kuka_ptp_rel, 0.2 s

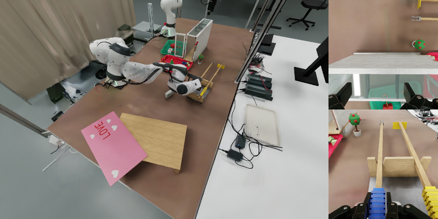R joints -46 73 60 -101 -2 147 -97, 665 -297 56, 6 82 -57, 100 -7 1, 28. L joints -48 2 22 -99 0 100 -22, 519 291 403, -1 1 -100, -4 -100 -1, 87. Camera 846 -1158 864, -30 51 -81, 87 48 -2

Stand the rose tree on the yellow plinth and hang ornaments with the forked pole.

R: PTP_REL {A1 0.10, A2 0.27, A3 0.07, A4 0.11, A5 -0.19, A6 0.34, A7 -0.44}
R: GRIP(0.0)
L: GRIP(87.6)
